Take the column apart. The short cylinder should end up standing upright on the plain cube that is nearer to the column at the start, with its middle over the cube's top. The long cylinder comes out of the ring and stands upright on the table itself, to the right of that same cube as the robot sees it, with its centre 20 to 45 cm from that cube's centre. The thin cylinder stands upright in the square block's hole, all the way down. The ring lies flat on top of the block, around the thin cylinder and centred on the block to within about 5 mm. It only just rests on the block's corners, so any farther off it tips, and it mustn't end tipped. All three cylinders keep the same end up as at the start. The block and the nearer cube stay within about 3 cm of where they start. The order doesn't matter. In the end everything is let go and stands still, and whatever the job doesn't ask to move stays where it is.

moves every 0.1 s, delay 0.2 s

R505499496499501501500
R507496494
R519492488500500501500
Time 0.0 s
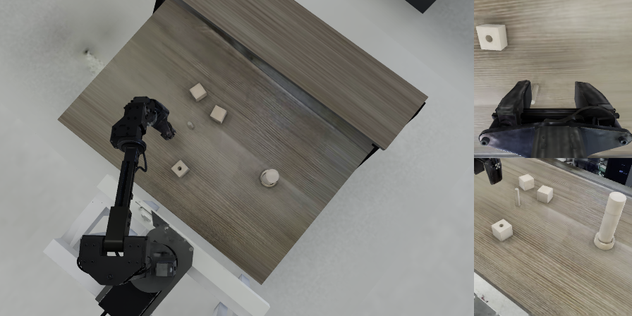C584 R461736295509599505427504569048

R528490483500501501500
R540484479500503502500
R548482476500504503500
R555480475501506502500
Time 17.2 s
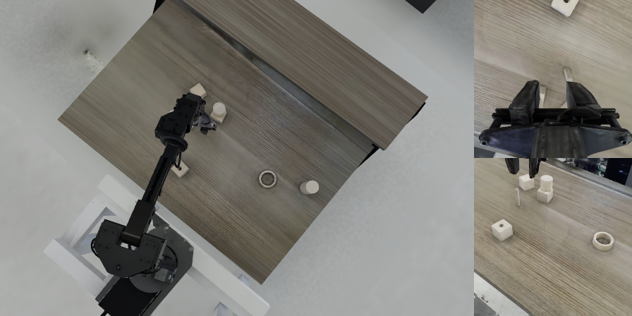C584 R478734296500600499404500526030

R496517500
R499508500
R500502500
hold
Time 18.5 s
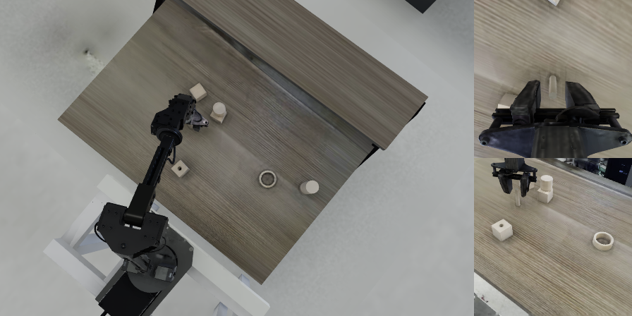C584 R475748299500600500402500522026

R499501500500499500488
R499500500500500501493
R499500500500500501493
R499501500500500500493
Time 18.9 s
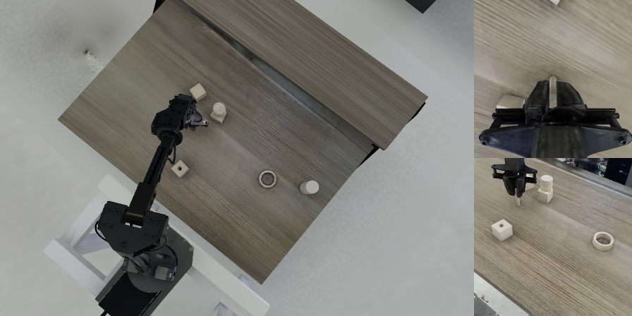C584 R475748299500600500402500522007

hold
R500492500
R501485499
R498478490505501500493
R495474481509501500493
R491474463515500498493
R489478450519500496493
R488483447518500496493
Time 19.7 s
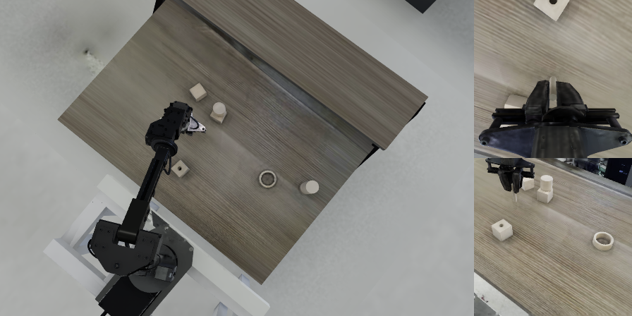C584 R474742293502600506402501521007

R489488452517501497493
R492499466511500498493
R495507479507500499493
R497511491
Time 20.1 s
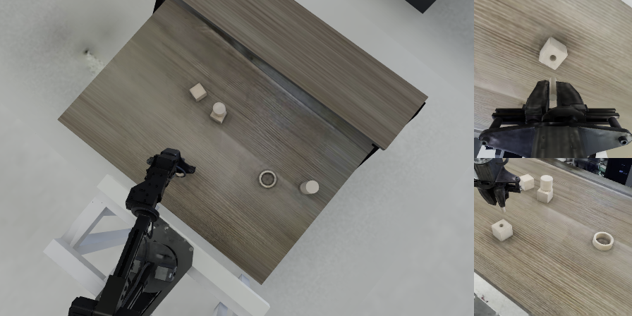C584 R470736274507595529402501522007

R497512496500499501493
R499505500
R499502499
hold
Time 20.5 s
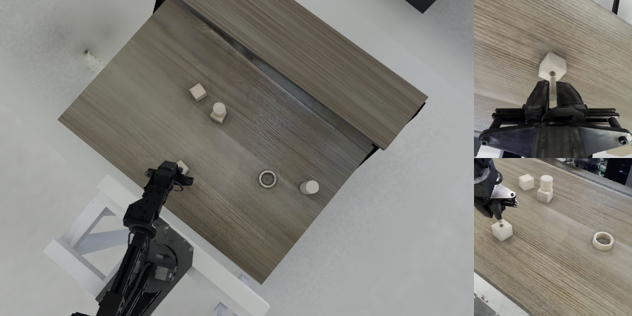C584 R469740270508594533402501521007

hold
R501503500499501501493
R503506500500502501493
R502507499
R500507499
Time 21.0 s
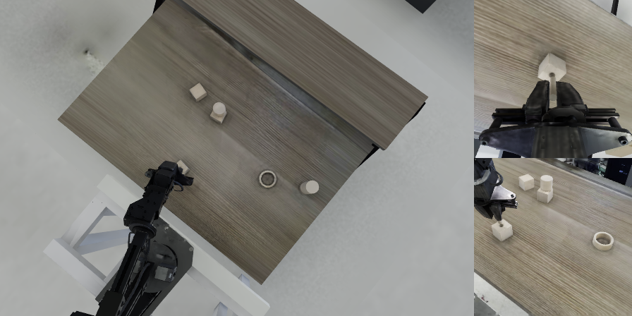C584 R469741270508594533402500521007

R499504499
R499501498
R499500497
R498500496499500501493
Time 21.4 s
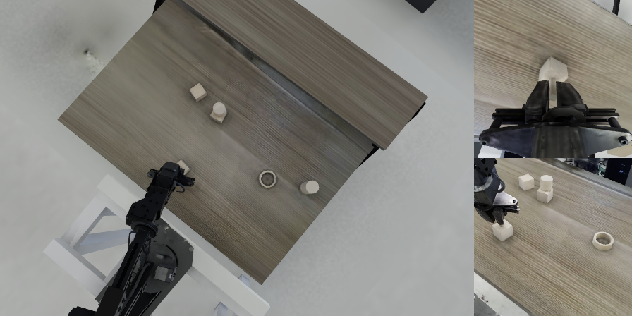C584 R469743270508594533402500522007

R498501499492499502493
R499500503486499502493
R500500505483499503493
R500501506482499503493
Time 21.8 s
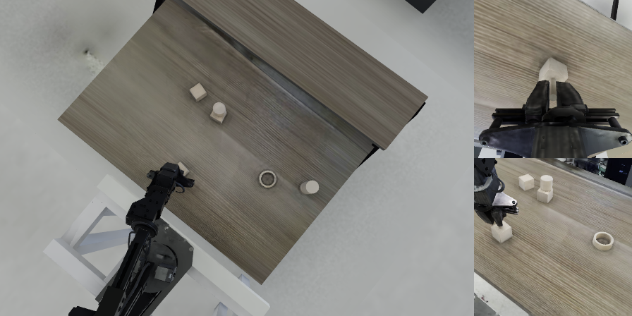C584 R469743269506596528403500523007

R501500506483500503493
R501500507484500503493
R501503506492500502493
R500508505
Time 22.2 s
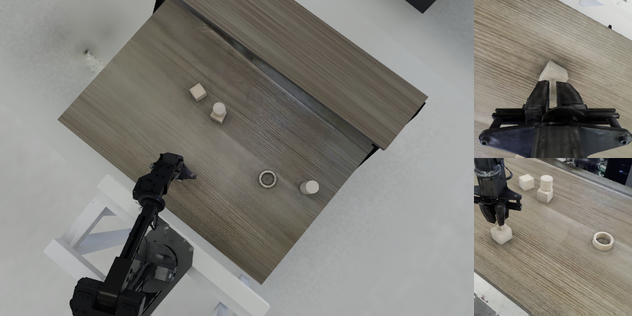C584 R469744270500600503403500524007

R499505502
R499501502
R499499502
R499499502
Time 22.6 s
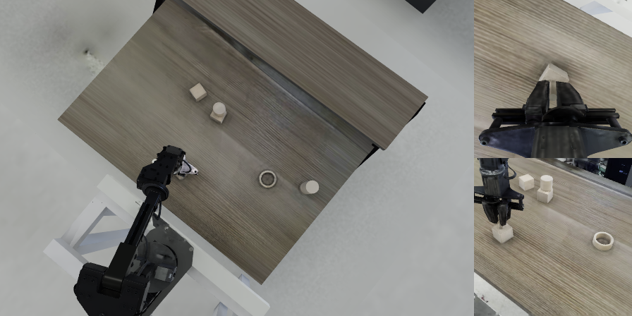C584 R470745271499600498403500524007

R499499502
R499499502
hold
R499503501
R499506501
R499507501
R498507500
R498506499500499501517
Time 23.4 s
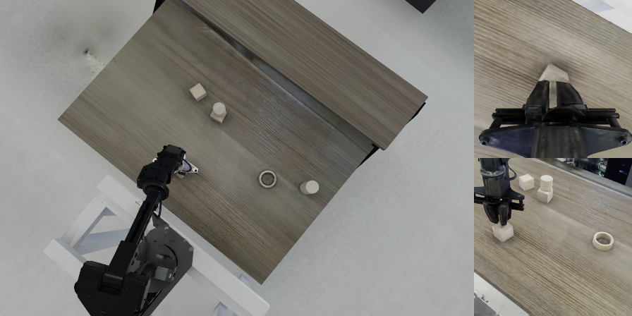C584 R470746272500600499403500524007

R498503499500499501517
R499501500500499500513
hold
hold
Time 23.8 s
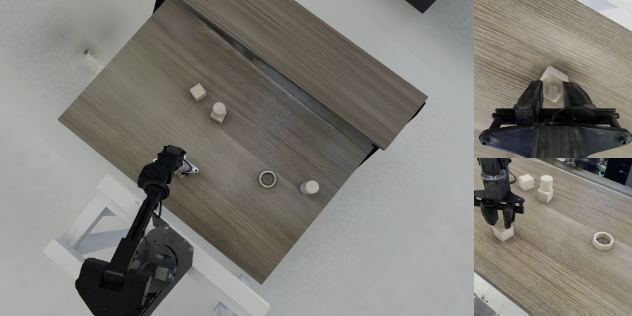C584 R470748272500600500403500524022

hold
R501493500499500500500
R502485500500501499500
R513477499500504500525
R525472498501508500525
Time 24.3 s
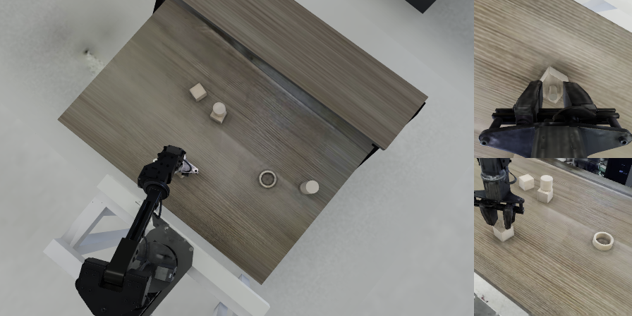C584 R470748271499600498403500524023

R544481498502516500514
R559493495501522500500
R568501493501528500500
R570506493501531500500
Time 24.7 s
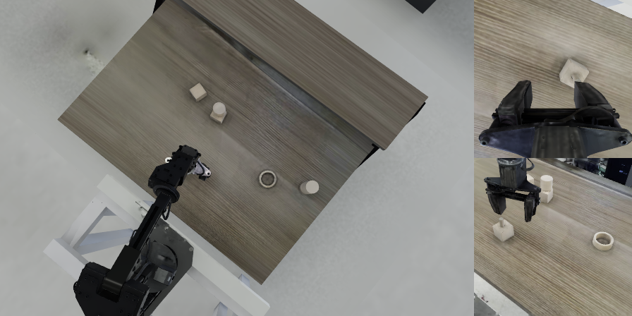C584 R481741270500600499407500536047

R568508493500530500500
R565509492499528501500
R555513493500521500500
R546516495501515499500
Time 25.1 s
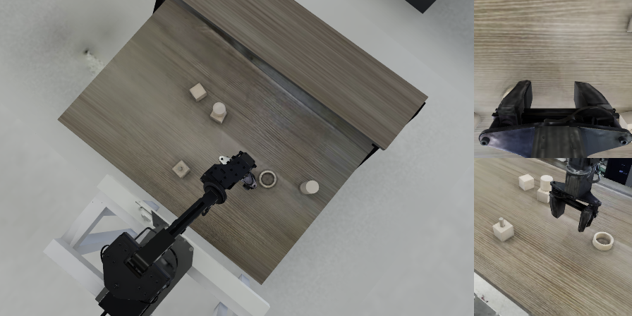C584 R507743268499600499427500568047

R524516497500508500500
R509515498500504500500
R502508499
R501502499
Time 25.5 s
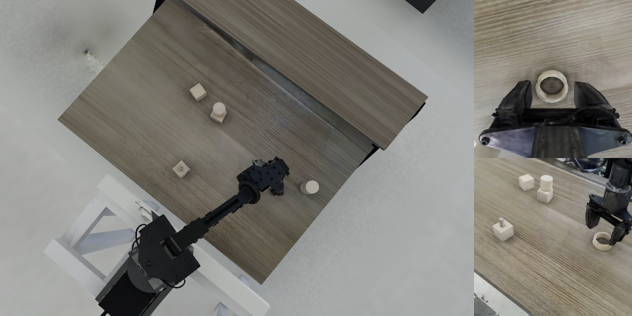C584 R521749266499600498439501579047

hold
hold
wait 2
R502502499500500500500
R503505500500499500500
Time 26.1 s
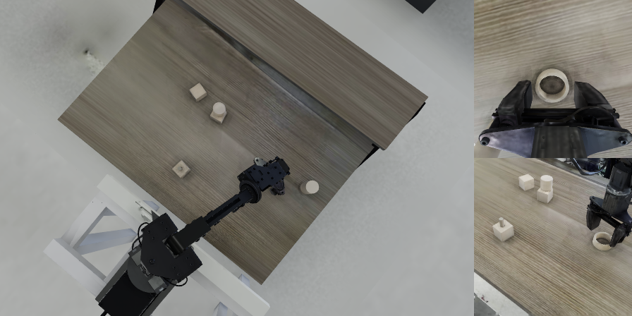C584 R521750266499600499440501580047

R502508500
R501511499
R501510499
R499508499
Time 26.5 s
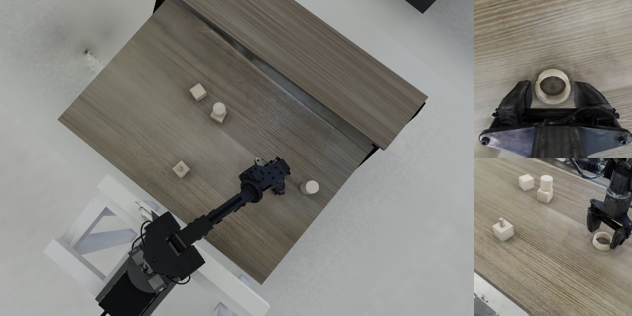C584 R522752267500600499440501580047

R500504499500499501484
R500502499500499501484
R500501499500500500490
R500501499500500500493
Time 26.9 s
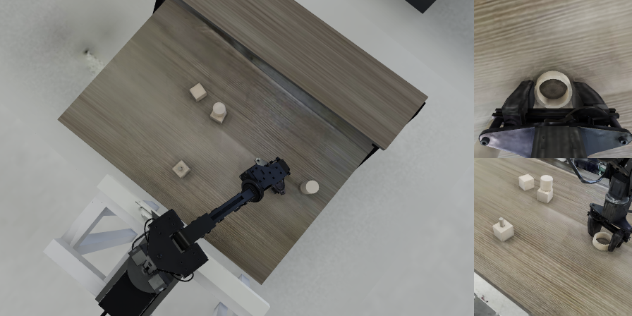C584 R522755267500600499439501580040

R500501499500500500493
R499501499500500501493
R499494500500499500490
R499486501500498500490
R486482502499494500490
R473479503499489500490
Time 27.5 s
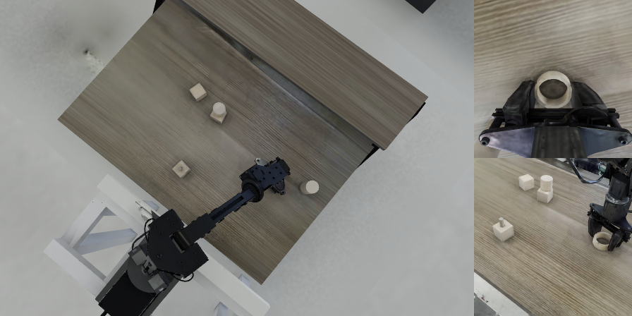C584 R522755266499600499439501580039

R458478505499483500490
R446480507499479501490
R439482507500475501490
R438483506500472500490
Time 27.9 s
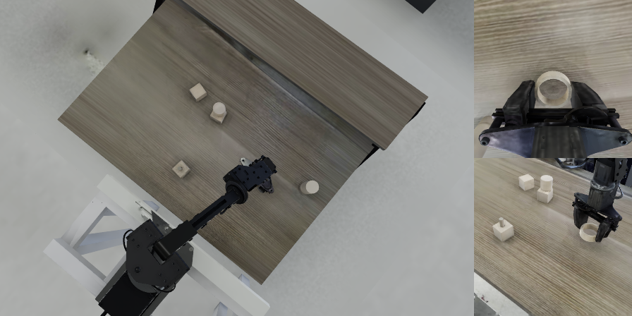C584 R511747267499600498430500571039

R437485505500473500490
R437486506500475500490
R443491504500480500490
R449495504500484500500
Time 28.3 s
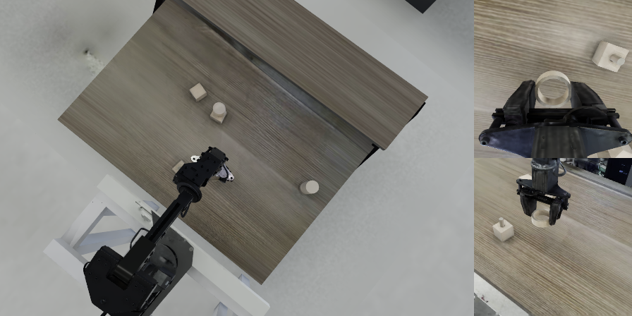C584 R487741270499600499410500543034

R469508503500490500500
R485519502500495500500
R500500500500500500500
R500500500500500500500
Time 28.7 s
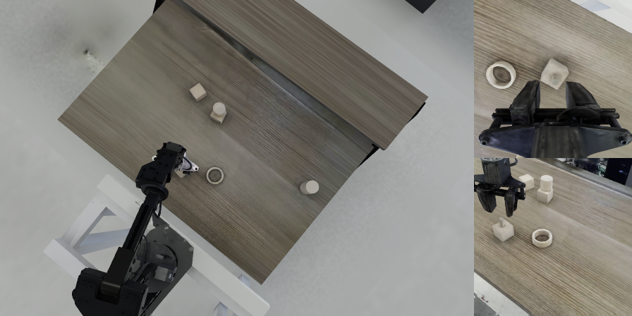C584 R471741273500600500403500525029

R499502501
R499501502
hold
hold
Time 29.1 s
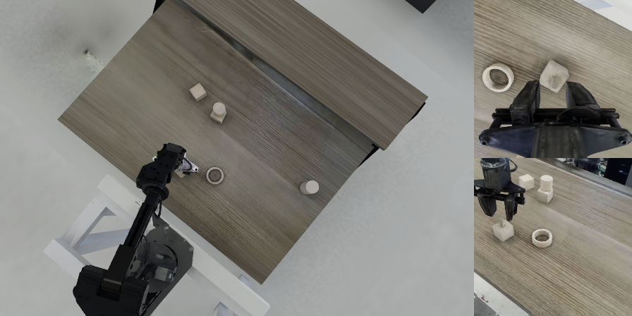C584 R470743272500600500403500525029

R504494501501500500519
R508490500501501499519
R518493496499506500512
R528495494499510500500
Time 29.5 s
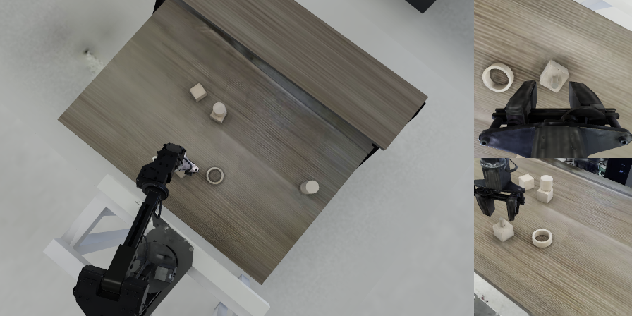C584 R470743272500600499403500525041

R540500493500517500500
R546505493501521500500
R534517493500519501500
R520526494499514501500
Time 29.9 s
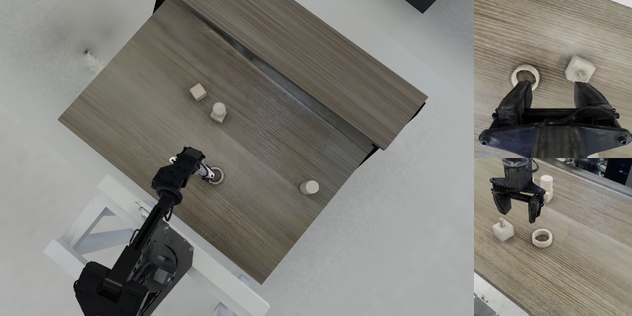C584 R482741270500600500409500541047

R507523497498507501500
R501516498
R499508499
R499503499
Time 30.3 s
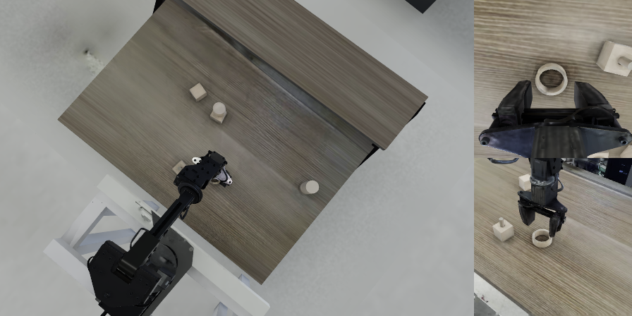C584 R490749269500600500416500554047

hold
hold
R500504497
R500507496500499500500
R501512496
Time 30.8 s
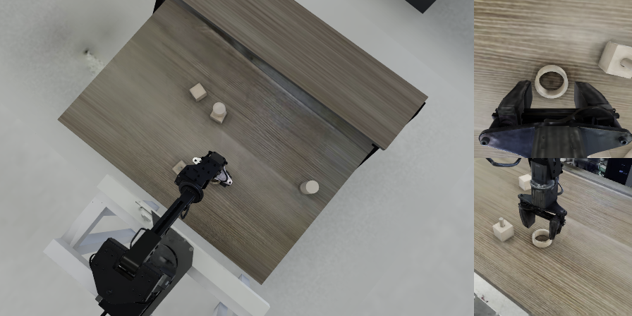C584 R490750269500600500416500555047

R501515497
R500514498
R499510498
R499506499499499501484
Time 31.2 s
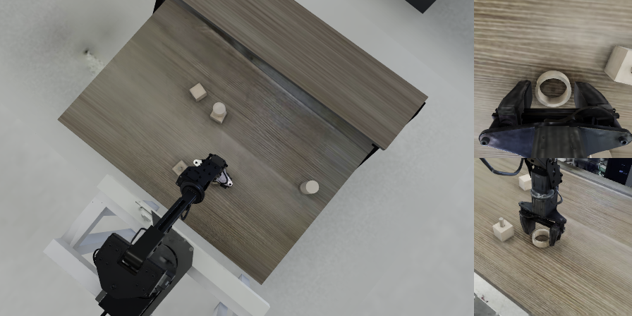C584 R490754268501600500416501555047

R500503499500499501484
R500501499500499501490
R500501499500500500492
R500501499500500500492
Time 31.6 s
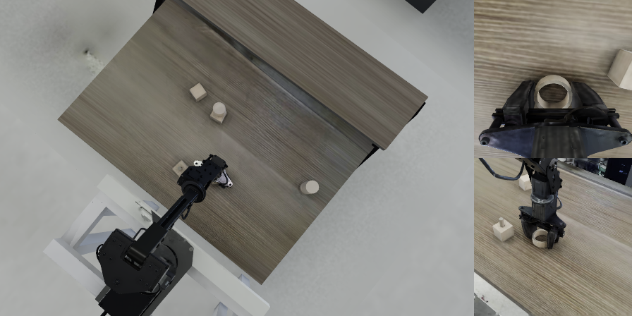C584 R490756268500600500416500554039

R500501499500500500492
R501493499
R503486499499499499490
R498475501499494499490
R493465504501490499490
R478460508502483498490
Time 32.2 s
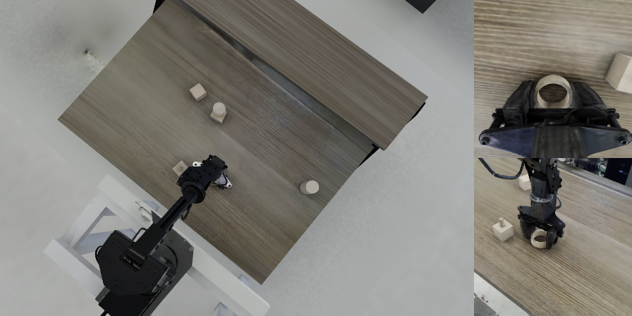C584 R489754267498600497415500553039

R465460510501480499490
R455478512502480499490
R454495512503484499490
R469512506500490500490
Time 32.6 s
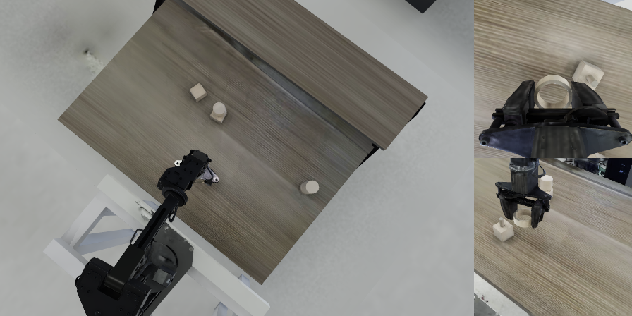C584 R480741269499600497407500536039

R486522501499495500490
R496519500
R498515499
R499507499
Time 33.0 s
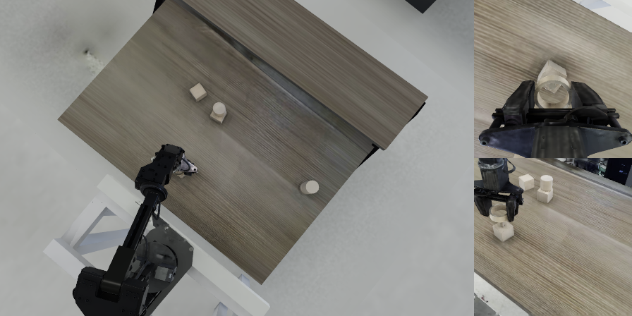C584 R470744272500600501403500524039

R499503499
hold
hold
R502503498
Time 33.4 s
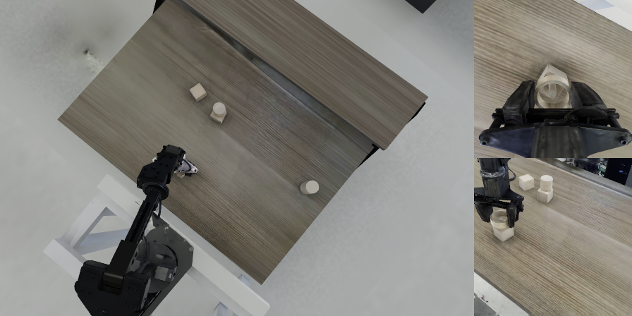C584 R470747272500600500403500525039

R505506497500501501490
R504507497
R501507498
R501505499499499500514
R501503499499499500509
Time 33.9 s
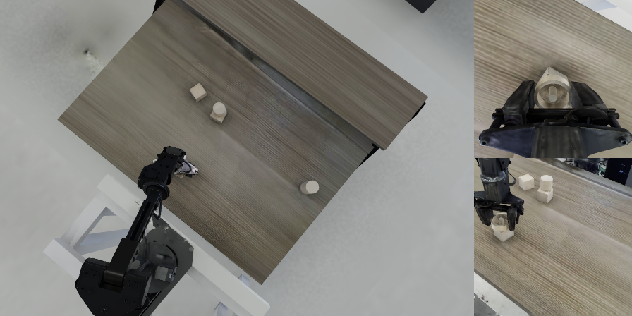C584 R470749272500600500403500524039

R501502499499500500507
hold
hold
hold
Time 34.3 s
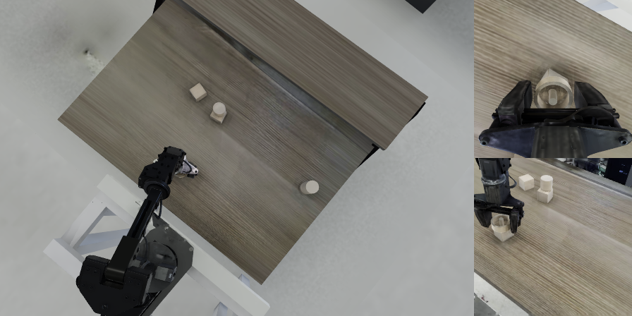C584 R470750272500600500403500524047

R501494501
R502487503501500499500
R500477503
R497470503501498499500
R487462506
R478459507
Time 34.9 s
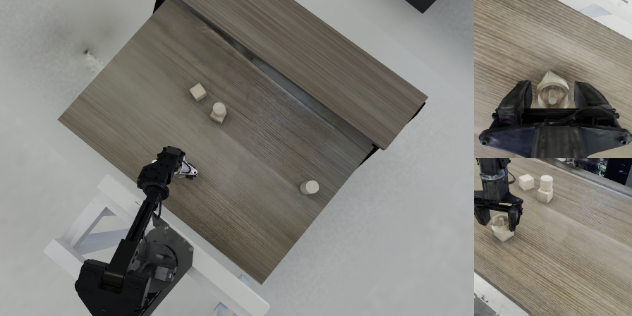C584 R469746271499600497403500524047

R470468509
R467479509
R475490506
R485494505500499499500
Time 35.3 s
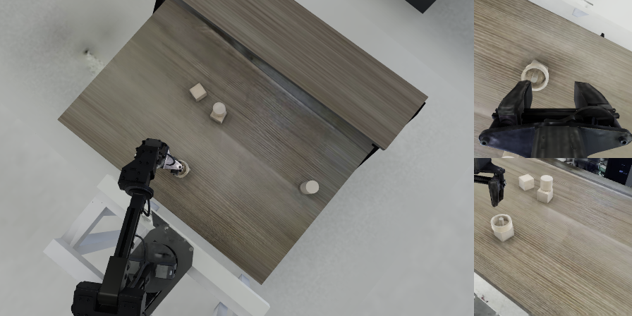C584 R461734273500600497403500526047

R494497503
R497497502
R499497501
R499497501
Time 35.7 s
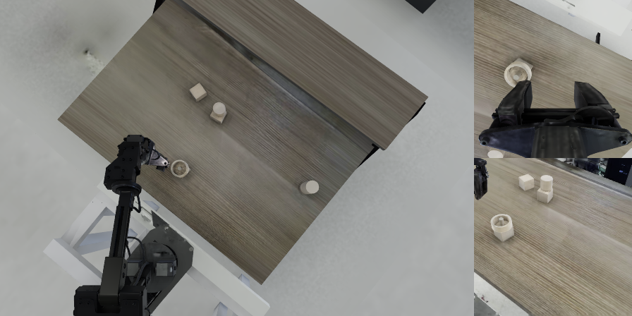C584 R456732274500600498403501525047

R500497501
R500497501
R500497501
R500497501
R500498501
R499498501
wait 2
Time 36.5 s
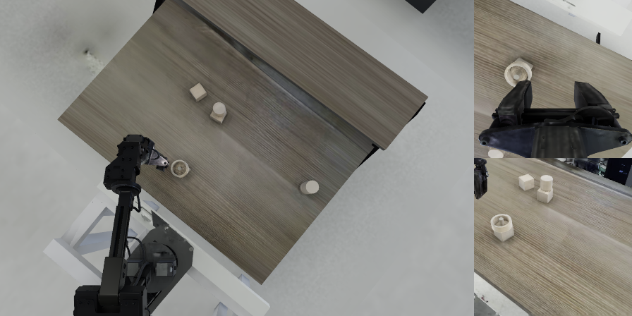C584 R456732274500600498403501525047

hold
hold
hold
hold
